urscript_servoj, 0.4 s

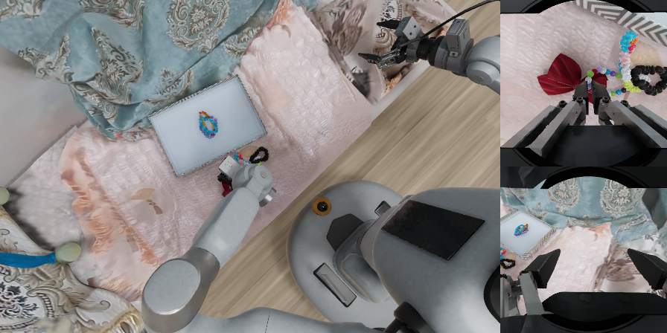R joints -104 44 58 127 46 -33 -6, 426 -339 280, 81 20 -55, 25 -97 1, 98. L joints -19 -57 100 -98 -144 0 -47, 411 157 24, 19 0 -98, 10 -100 2, 8. Camera 318 197 1143, 9 -8 -99, -69 -72 0
servoj([-1.8171, 0.7726, 1.0064, 2.2182, 0.8070, -0.5834, -0.1114]) # right
rq_move(0) # right
servoj([-0.3373, -0.9897, 1.7416, -1.7105, -2.5093, -0.0012, -0.8222]) # left
rq_move(234) # left

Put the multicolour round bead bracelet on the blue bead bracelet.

servoj([-0.3945, -0.9017, 1.7661, -1.8047, -2.4890, 0.0085, -0.8309]) # left
rq_move(255) # left
